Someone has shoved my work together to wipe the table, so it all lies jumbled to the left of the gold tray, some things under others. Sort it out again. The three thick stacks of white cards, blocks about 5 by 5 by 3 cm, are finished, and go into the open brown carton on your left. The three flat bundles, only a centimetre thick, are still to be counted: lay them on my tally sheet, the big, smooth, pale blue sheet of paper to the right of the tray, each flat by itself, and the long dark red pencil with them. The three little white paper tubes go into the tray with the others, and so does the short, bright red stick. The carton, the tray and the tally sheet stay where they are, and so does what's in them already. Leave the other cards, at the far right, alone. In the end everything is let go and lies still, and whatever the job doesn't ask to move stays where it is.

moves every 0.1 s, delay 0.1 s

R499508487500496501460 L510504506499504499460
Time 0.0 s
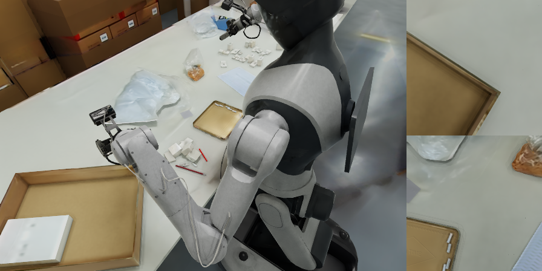C548 R521623522424559528534499594121e629638497 L423652381449559563577499564121e503662301

R497515475501492502460 L519507512498508499460
R496521468500489503461e514517485 L525510516497510498471e498486481
R497521467500489504481e517514484 L525510516497510498490e495480476
R499523469500488502492 L524511513496511498500
R498523467500487503500 L525511514496512498500
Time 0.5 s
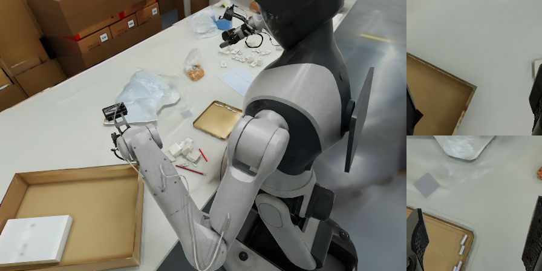C548 R520630510418554517518498598071e633644492 L433655388460562567585499552080e502657296

R497521468499487504500 L524510515496512498500e491483488
R497521468499487504500e511515481 L524509516496513498500e487478486
R497520468498487504500e513511482 L524510514495513499500
R499522468498486503500 L523510514496513499500
R498521468498486504500 L524508515496513499500
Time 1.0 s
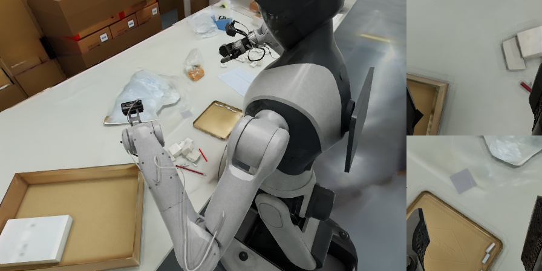C548 R518640493413548495494498600070e637653483 L445660396477568570595499531080e498651292

R498521468498486504500 L523508515495513499500e483481497
R498521468498486504500 L523508515496514500500e481479497
R497521469498486504500 L522509513495514500500
R497521469497486503500 L524509515495513499500
R497521468497486503500 L523508516496513500500
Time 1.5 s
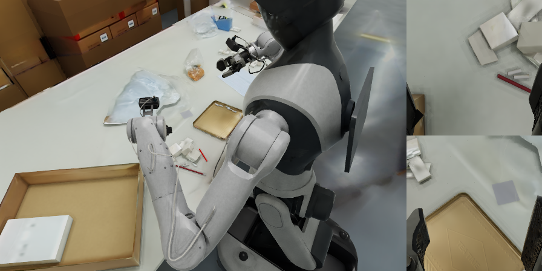C548 R517650475414541469465499594070e638660475 L458666404496575566600500506080e490645294

R498520469498487503500 L524508516497513500500e484492511
R498520468497487503500 L523508516497513500500e483491511
R497520468497487503500 L522508514496513501500
R497520469497487503500 L523508515496512501500
R498511482498493502500 L515503511498507501500
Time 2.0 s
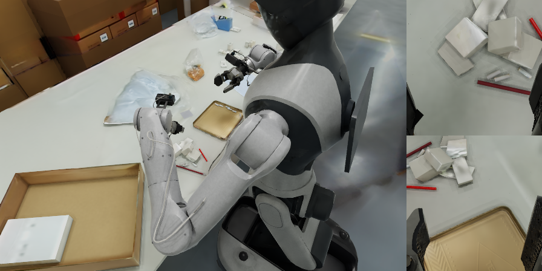C548 R516659461421535450446499584070e637663472 L469670410509579561599500485080e484644299

R498510484498495501500 L512503510499506501500e489491506
R498511481498493502500e498499503 L513504509498506501500e488488506
R498512480498492502500e499498505 L514506508497506501500
R499508490500496500500 L508502505499504500500
R499506492500497500500 L506502505500503500500
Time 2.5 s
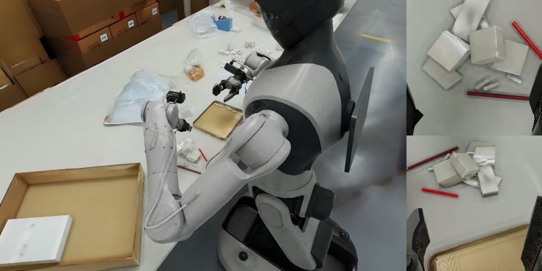C548 R515664452427531440436500577070e636665471 L476672415515581557597500474080e479642304

R499506491499497501500 L506502505499503500500e493491503
R499506490499497501500e501495506 L508502505499503500500e491489503
R499504491e503492509 L504501503499502501500
R501505494500498499500 L504502503
R500504494500497500500 L504501503500502500500
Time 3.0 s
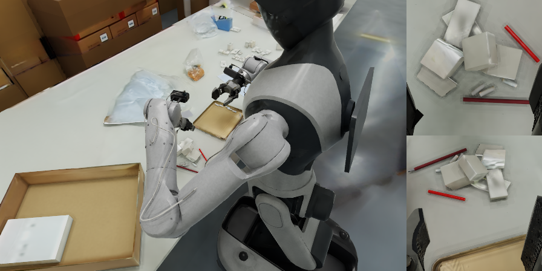C548 R515667448429530436433500575070e636664473 L479673417517581556595500470080e477640306

R499504494 L504501503e495493503
R499503495500498501500e501493509 L504501503499502500500e494491502
R500502494e503490512 L503501502
R501504498 L502500502
R501502499
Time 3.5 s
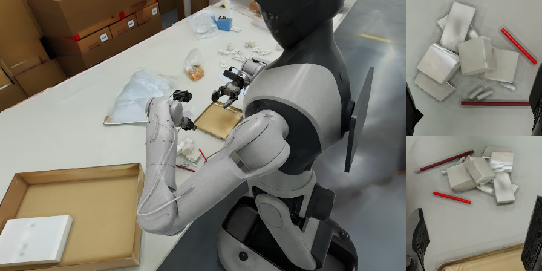C548 R515668445431529434431500572070e636662475 L481674418519582554595500468080e475639308

hold
hold
L492510500497507502500
L485520499495514504500
L482523499494516505500
L484521499494516505500
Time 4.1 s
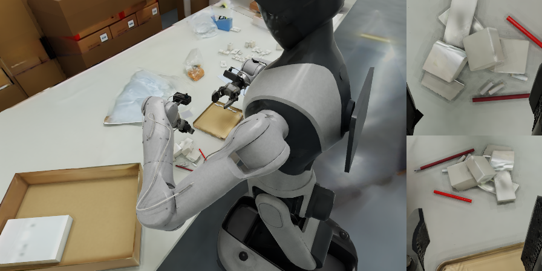C548 R515668445431529434431500572070e636661476 L478679418523585548589502455080e474639311

L485518500495516505500e488488517
L485518500495516505500e487485516
L484518498495516506500
L487516500497514505500
L491512500498510504500
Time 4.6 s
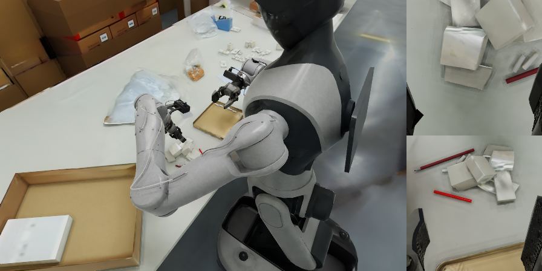C548 R515668445431529434431500572070e636661476 L471689417526591532571504430080e469635320

L493509500498507503500e486468506
L492508499498506503500
L489507496498505503500
L492506497498504502500
L492505497498503503500
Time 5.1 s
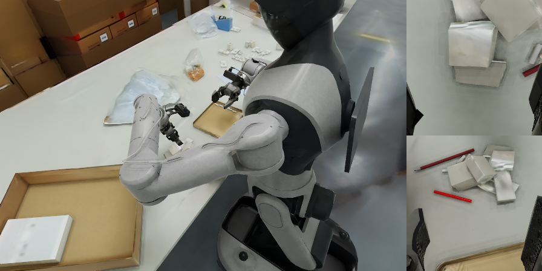C548 R515668445431529434431500572070e636661476 L468693418526592527562505422080e464624324

L494505499499504502500
L497505499499504501500e496482507
L494505498499503502500
L497502499
Le499492503
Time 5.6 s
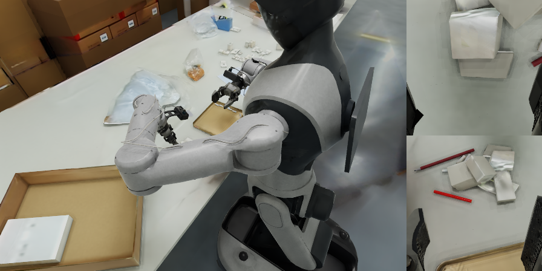C548 R515668445431529434431500572070e636661476 L465696417525594525558506419080e462616326

Le499492503
hold
hold
hold
hold
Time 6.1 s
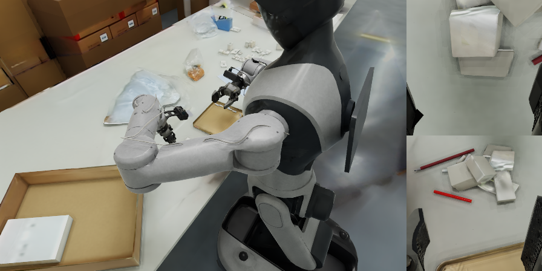C548 R515668445431529434431500572070e636661476 L465695417525594525558506418080e462614327

hold
L496514497499501502485
L493527495498501503485
L497521495498500501490
L499518497498499501500e499497508
L499520500498499502500e498495511
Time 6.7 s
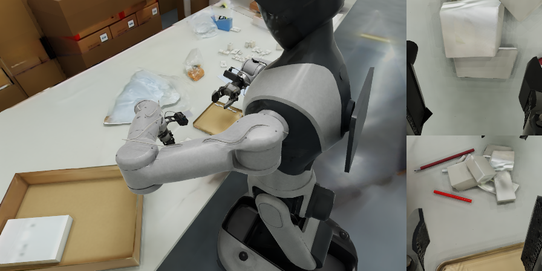C548 R515668445431529434431500572070e636661476 L464703416522595523557506418066e462617328

L498521497497500503500
L498511499
L500509501
L502511501e499495509
L503511501e499493510
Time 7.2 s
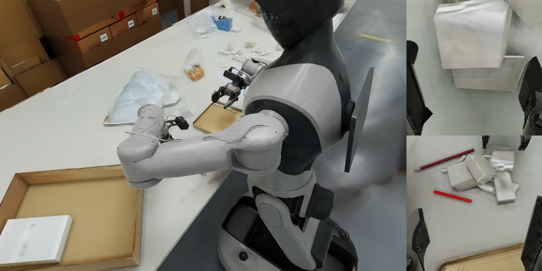C548 R515668445431529434431500572070e636661476 L464710416520596521557506418065e462617332

L499508500
L498506501
L500506501
L501507500e499494508
L501507500e499492509
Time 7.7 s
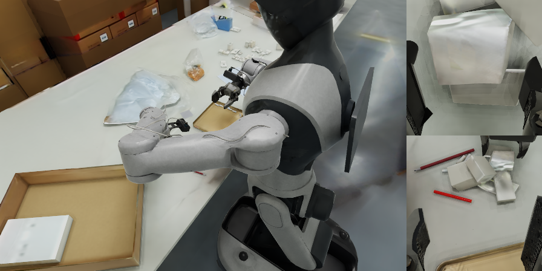C548 R515668445431529434431500572070e636661476 L465714417520596521557506418065e462616335

L499504500
hold
hold
hold
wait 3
L500500500500500500460
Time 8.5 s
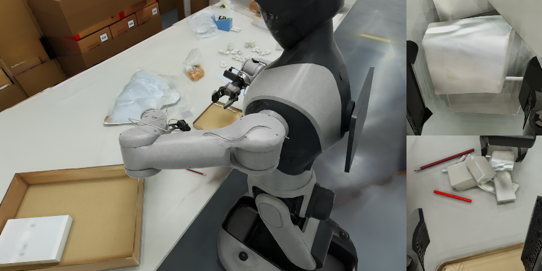C548 R515668445431529434431500572070e636661476 L465716417520596520557506418065e461614337

L500500500500500500460
L500500500500500500460
L500500500500500500460
L500500500500500500460
L500500500500500500460
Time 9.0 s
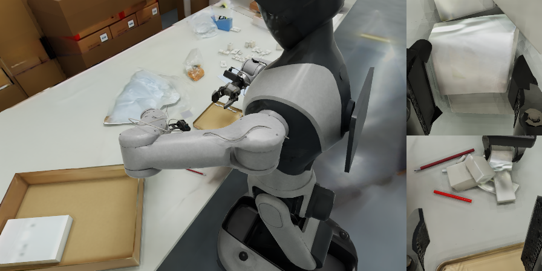C548 R515668445431529434431500572070e636661476 L465716417520596520557506418050e461614337

L500490500
L500480500
L499462500
L499450500
L498465502
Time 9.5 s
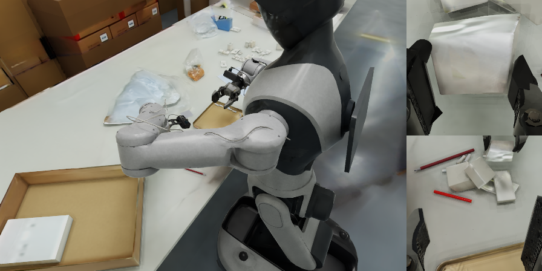C548 R515668445431529434431500572070e636661476 L465706416520596520557505418050e461609335

L498487502e500489499
Le500495502
hold
hold
hold
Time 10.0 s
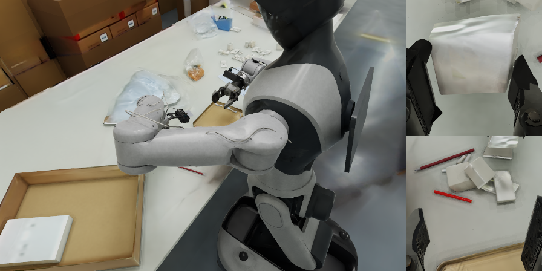C548 R515668445431529434431500572070e636661476 L464700417519596520557506418050e461604333

hold
L493493490499498500490
L486485480499495501490
Re502491510 L479480475498492502490
Re502488512 L481480475498492502490
R492506494502500497500 L481481475498492503490
R481509488504501495500 L481482474498492502490e507483478
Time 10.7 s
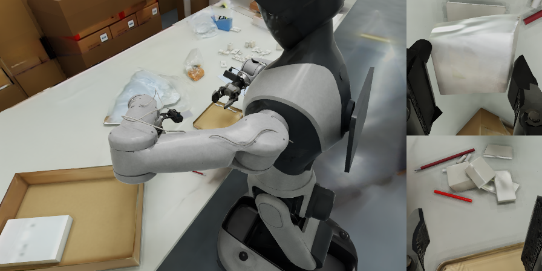C548 R515669445431530434431500572070e635659478 L458692407516597520565505424050e463599324

R477508484505501495500 L480483474498491502490e507484479
R477506484505501496500e472506510 L478485473497490503490
R476506484505501495500e470507508 L478488472497490502490
R477508484506501494500 L478490471498490502490
R476507484506502494500 L478494470497490502490
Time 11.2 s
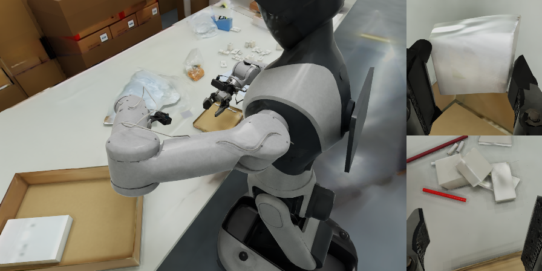C548 R504675438434545440433501574070e623664481 L448685393509598517577504436050e466594314

R476507484506502494500 L479496471497490501490
R476507484506501494500 L478498471497489501490
R475507485507502494500 L477499470497489502490
R475507485507502494500 L478499470497489502490
R476507483506502493500 L478499470497489501490
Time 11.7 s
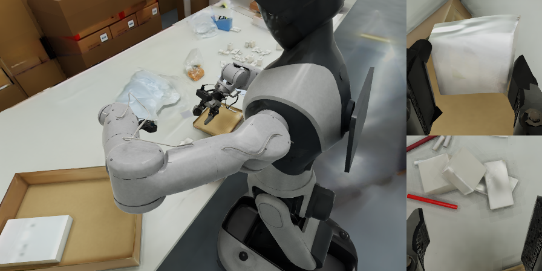C548 R493681431439561449436500576070e604669479 L437684378504599513587503450050e470594306

R476508484506502493500 L477500470497489501490
R475508484506502493500 L477500470496490501490
R475509484507502493500 L478501470496490500490
R475509484507502493500e457485502 L478503470497490500490
R475509484506502493500e458480504 L479509471497490501490
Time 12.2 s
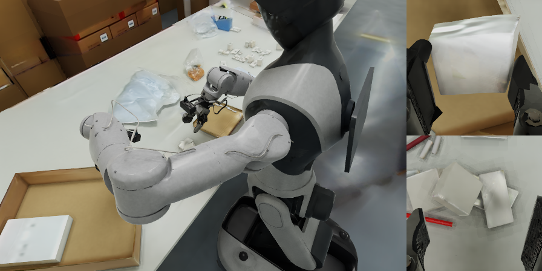C548 R482686423448575459438500579070e583669474 L427684364501600507594501467050e472595301

R475510489507502493500 L481515472497490501490
R475510488507502493500 L485523475497491500490
R475510486507502493500e460478493 L487528478497491499490
R475510486506503493500e461473494 L491533483496492499490
R474511489507503494500 L493535487496493500490
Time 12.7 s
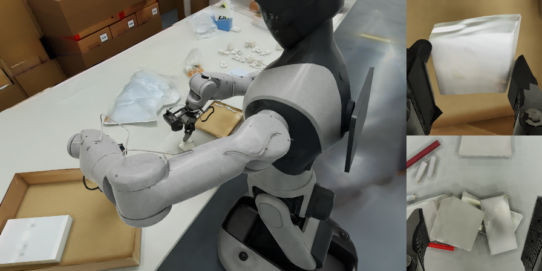C548 R471691415459586469440500580070e563661470 L418693353500600503599501483050e471597302

R476510490506502495500 L496534490497496500490
R480509491505502496500e473478489 L497529491
R482508495504502497500e478477495 L498524493
R487505501503502499500 L499514495
R489504502502502499500 L499511496
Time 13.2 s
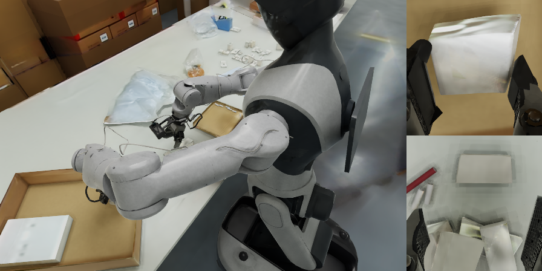C548 R463695409468592477441499581070e549650465 L416706349500600501599501488050e468601307

R490505501 L498511496
R490505500502502500500e490484501 L499512496
R491505501e490482503 L499510496
R491504506503502500500 L499508497
R492504506 L498507497
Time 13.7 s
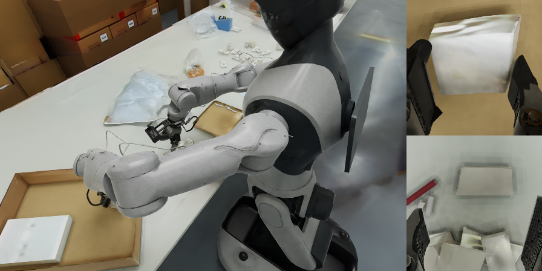C548 R460696407470593480442499582070e544644462 L416711348500600501599500488050e467603308

R493504503 L499507497
R493504503501501500500e494488501 L499507497
R492504503e493485501 L499507497
R492502508502502501500 L499504497
R495502508502502502500 L500502498
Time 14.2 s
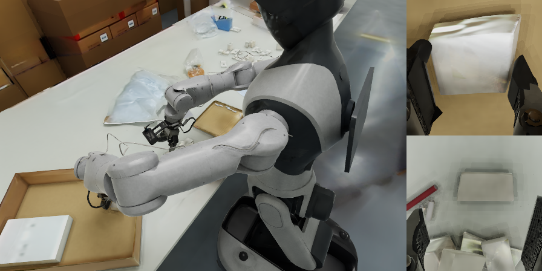C548 R458697405472594480442500581070e542641461 L415714348500600500599500488050e467604309

R496502507
R496502506
R495502507
R497502506
R498501504
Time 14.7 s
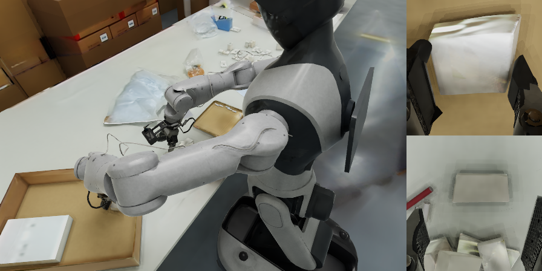C548 R457697406471594482443498582070e541640461 L415714348500600500599500488050e467605309

hold
hold
hold
hold
R504514503503501495509 L500500500500499500531
R508527505507501489509 L500499500500499500531
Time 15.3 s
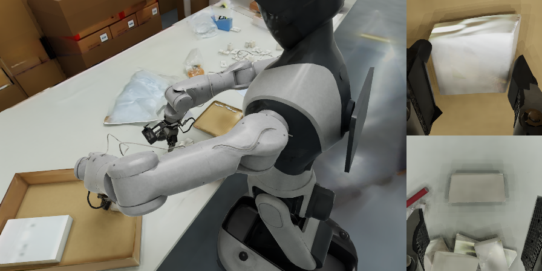C548 R457698407471594483443498582072e541640460 L415714347499600500599501488051e467604309

R508531502507500488506 L500484500500500499527
R504527498506500490500 L500469500500500500509
R503523498505500491500e488489472 L497466502
R502523496503500494500e492493476 L500466505507500500500
R497524499503499499500 L502463506513500498500
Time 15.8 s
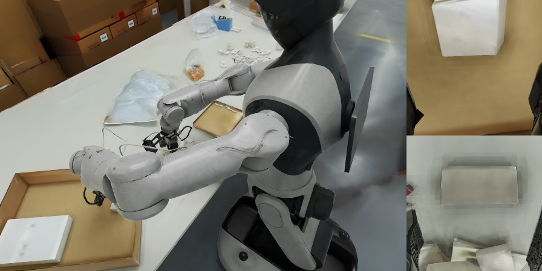C548 R460712409488599493444499583079e537638449 L416705347500600500599500488080e469601305

R498522498 L500469504512499499500
R501512497 L502472507512499500500
R501503497 L506473509513500499500
R501500498 L504475508512499499500
L503480507510499499500
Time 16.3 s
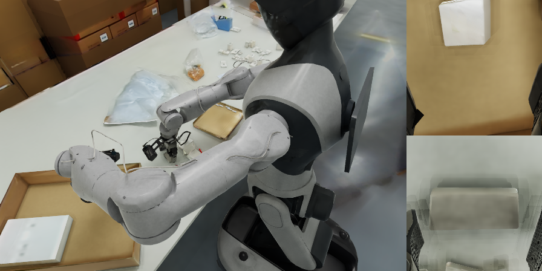C548 R459718409488599494443498582079e536639444 L418691349503598521599500488080e475600294

L504483507508500499500
L504486506506500500500
Re498494500 L503488505505500500500
Re498494500 L503490504504500500500
R498499503 L502491503504500500500
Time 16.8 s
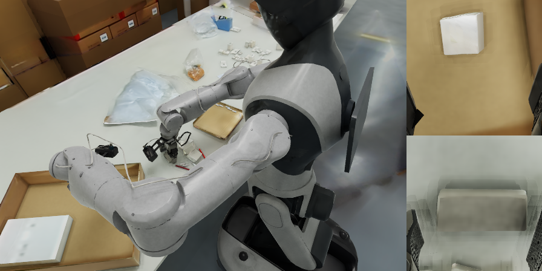C548 R459719408489599494443499582079e536638444 L419684352504595532599500488080e479601290

L502492503503500499500
R501500498 L501492503503500499500
R501500498 L500492503503500500500
L500493503503499500500
L501495502
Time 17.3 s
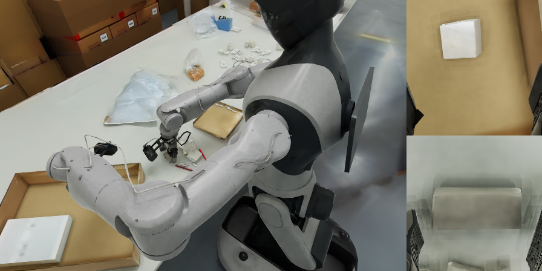C548 R459718409489599494443498582079e536637444 L420681353505593536599500488080e480601288

L501497501
L500498501
L500498501
L499498501
L499498501
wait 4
R500501500500500500460
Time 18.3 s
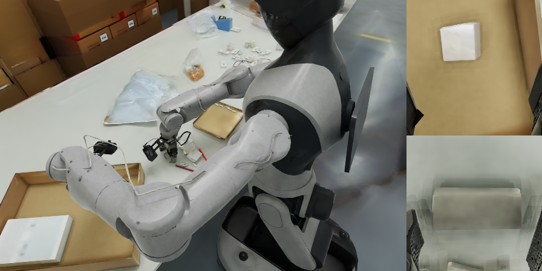C548 R459718409489599494443498582079e536637444 L420680353504593537599500489080e481601288

R500501500500500500460
R500491500500500500460
R501481500500500499460
R499471501500500500460
R498467502500501501461
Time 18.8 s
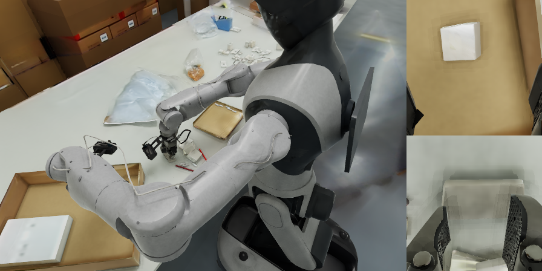C548 R460714408489599494443499582031e535635446 L420680353504593537599500489080e481601288

R498465502500500501477
R498465502500500500492
R498478501e497483507
R498492501e498489504
R499499504
